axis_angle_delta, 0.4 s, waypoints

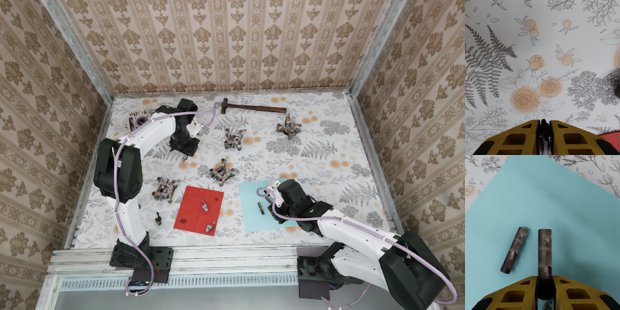R 195 -130 51, 42 39 -82, 70 -72 1, 9. L 373 195 92, 12 -3 -99, -39 -92 -2, 7. Camera -152 -30 946, 52 6 -85, 7 -100 -3

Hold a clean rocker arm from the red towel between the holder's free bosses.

right position: 0.1 1.0 1.0; rotation: 0.62 -0.48 0.62 4.2; gripper: 0.0
left position: 4.8 -5.2 1.0; rotation: -0.53 -0.53 -0.66 4.9; gripper: 0.0
